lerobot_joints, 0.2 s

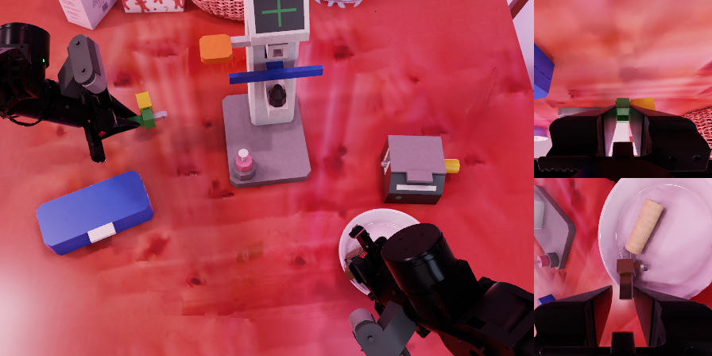R joints 40 69 26 -8 3 -93, 228 -121 52, 50 37 -78, -56 -55 -62, 24. L joints 2 121 86 -36 40 68, 460 220 56, 28 -63 -72, 94 33 8, 14. Camera 0 0 711, 48 1 -88, 2 -100 0
{"right_j1.pos": 39.8, "right_j2.pos": 68.5, "right_j3.pos": 25.7, "right_j4.pos": -8.3, "right_j5.pos": 3.4, "right_j6.pos": -92.6, "right_grip.pos": 28, "left_j1.pos": 2.4, "left_j2.pos": 121.0, "left_j3.pos": 85.8, "left_j4.pos": -35.9, "left_j5.pos": 40.1, "left_j6.pos": 68.2, "left_grip.pos": 16}

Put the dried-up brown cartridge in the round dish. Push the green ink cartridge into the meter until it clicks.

{"right_j1.pos": 40.3, "right_j2.pos": 61.9, "right_j3.pos": 29.1, "right_j4.pos": -18.1, "right_j5.pos": 2.9, "right_j6.pos": -92.5, "right_grip.pos": 28, "left_j1.pos": 2.5, "left_j2.pos": 120.9, "left_j3.pos": 86.3, "left_j4.pos": -36.1, "left_j5.pos": 41.7, "left_j6.pos": 68.3, "left_grip.pos": 0}
